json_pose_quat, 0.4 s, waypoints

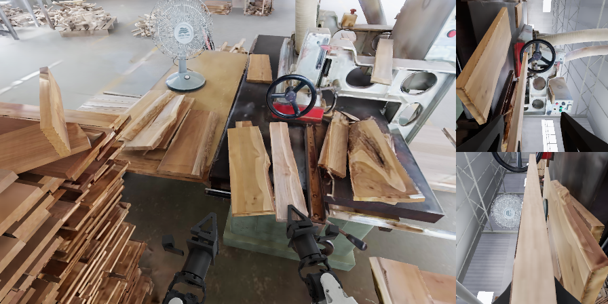R 533 -140 117, 99 16 2, 3 0 -100, 20. L 471 96 161, 96 -29 0, 1 1 100, 51. Base. Head 0 44. Camera 158 58 724, 72 -1 -69, -1 -100 0
{"right": {"position": [0.533, -0.140, 0.117], "rotation": [0.544, -0.534, 0.449, -0.465], "gripper": 0.020}, "left": {"position": [0.471, 0.096, 0.161], "rotation": [0.569, 0.569, 0.423, 0.417], "gripper": 0.051}, "base": [0.000, 0.000, 0.000], "head": [-0.002, 0.764]}

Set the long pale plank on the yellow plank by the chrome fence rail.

{"right": {"position": [0.531, -0.056, 0.097], "rotation": [0.561, -0.556, 0.428, -0.440], "gripper": 0.000}, "left": {"position": [0.471, 0.095, 0.161], "rotation": [0.569, 0.568, 0.422, 0.418], "gripper": 0.053}}
